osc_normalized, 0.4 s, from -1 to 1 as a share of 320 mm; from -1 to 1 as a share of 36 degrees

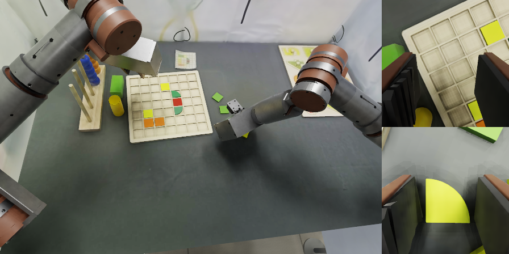R 491 -18 18, 33 17 -93, 45 -89 0, 31. L 604 227 110, 35 -12 -93, -34 -94 0, 32. Camera 205 163 564, 46 -12 -88, -8 -99 9

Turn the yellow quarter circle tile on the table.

[0.002, 0.004, -0.001, 0.011, -0.008, 0.002, 0.45, 0.000, 0.000, 0.000, 0.000, 0.000, 0.000, 0.14]
